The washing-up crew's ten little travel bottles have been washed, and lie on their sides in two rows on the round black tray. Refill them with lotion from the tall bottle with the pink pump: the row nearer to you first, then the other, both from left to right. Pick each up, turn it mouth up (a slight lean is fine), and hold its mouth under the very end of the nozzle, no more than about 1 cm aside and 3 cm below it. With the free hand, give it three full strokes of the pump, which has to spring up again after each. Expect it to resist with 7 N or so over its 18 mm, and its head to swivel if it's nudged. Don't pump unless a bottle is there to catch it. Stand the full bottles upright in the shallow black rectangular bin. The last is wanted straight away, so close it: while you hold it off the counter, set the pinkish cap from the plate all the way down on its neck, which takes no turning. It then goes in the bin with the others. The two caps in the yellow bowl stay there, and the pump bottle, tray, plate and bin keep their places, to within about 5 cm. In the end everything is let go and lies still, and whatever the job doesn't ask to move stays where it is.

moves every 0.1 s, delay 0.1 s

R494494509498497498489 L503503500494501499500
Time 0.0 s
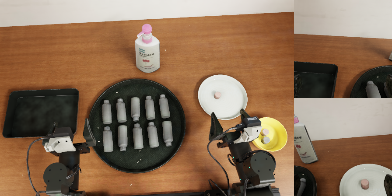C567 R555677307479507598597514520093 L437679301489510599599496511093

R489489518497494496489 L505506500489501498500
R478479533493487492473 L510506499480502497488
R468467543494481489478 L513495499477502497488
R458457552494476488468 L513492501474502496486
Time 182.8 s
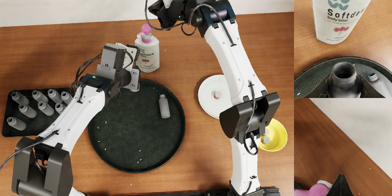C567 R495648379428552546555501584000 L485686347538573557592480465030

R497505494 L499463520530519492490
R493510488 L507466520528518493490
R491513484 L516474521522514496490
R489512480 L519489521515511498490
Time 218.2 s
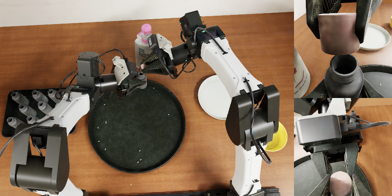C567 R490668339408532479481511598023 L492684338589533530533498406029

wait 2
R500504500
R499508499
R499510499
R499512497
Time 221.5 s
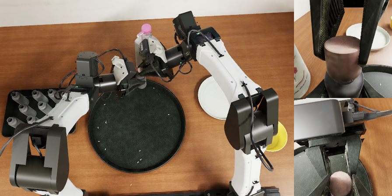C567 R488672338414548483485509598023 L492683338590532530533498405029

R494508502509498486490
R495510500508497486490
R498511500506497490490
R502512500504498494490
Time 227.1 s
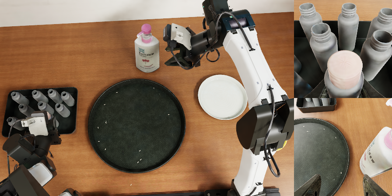C567 R509664347424565502502500600047 L409708311493546589600499508030

R500502500 L502501499
R500502500
R499502500
R500502500
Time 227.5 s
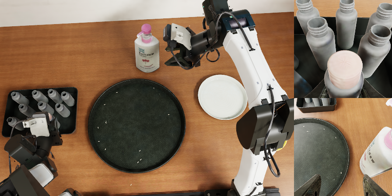C567 R509664347424565501502501600047 L409709311493547588600499508029

R500502500
R500502500
R500502500
R500502500
R500502500
R499502500
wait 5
L500500500500500500526
L500500500500500500526
L500500500500500500521
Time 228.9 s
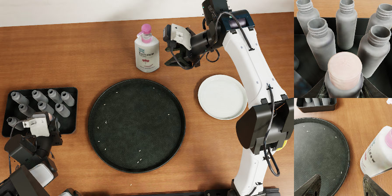C567 R509665347424565501502501600047 L409709311493547588600499508043

hold
hold
hold
hold
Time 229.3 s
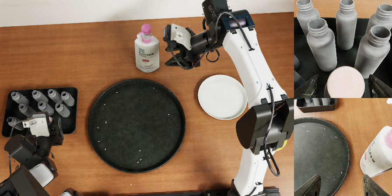C567 R509665347424565501502501600047 L409709311493547588600499508054

hold
L500492495
L500484490
L500468482
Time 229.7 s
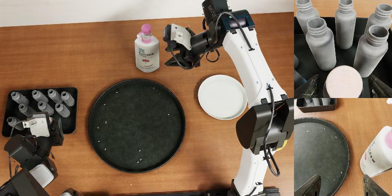C567 R509665347424565501502501600047 L410708310494548588600498508054

L498457478
L496446482505502504508
L493440489506503506508
L494445493506504506509
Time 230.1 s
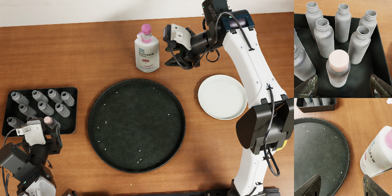C567 R509665347424565501502501600047 L412699301494551586599494511060

L495451494505504506505
L496462496504503505505
L496469498504503504500
L496478500503502504500
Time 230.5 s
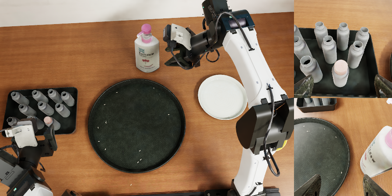C567 R509665347424565501502501600047 L411687298494549587600496509068

L496483502503502503500
L496486502503502503500
L496487502502501502500
L496487502502501502500
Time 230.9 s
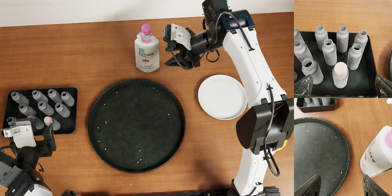C567 R509665347424565501502501600047 L412686298494548588600497508069

L496487502502501502500
L496490501
L498496500
hold
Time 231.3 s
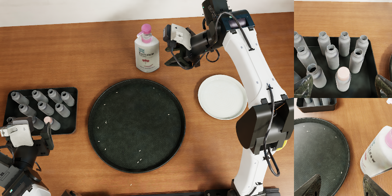C567 R509665347424565501502501600047 L410682298493546589600499508069

hold
hold
hold
hold
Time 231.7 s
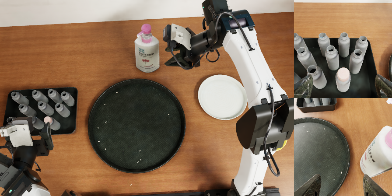C567 R509665347424565501502501600047 L410682298494545589600500507069

hold
hold
hold
hold
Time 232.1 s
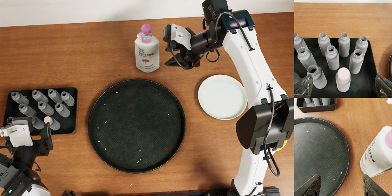C567 R509665347424565501502501600047 L410682298494545589600500507069

hold
hold
hold
hold
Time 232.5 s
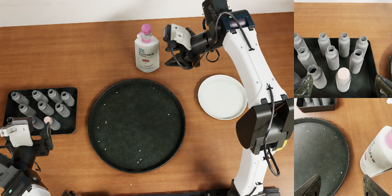C567 R509665347424565501502501600047 L410682298494545589600500507069

hold
hold
hold
hold
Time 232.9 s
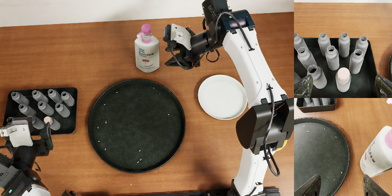C567 R509665347424565501502501600047 L410682298494545589600500507069

done
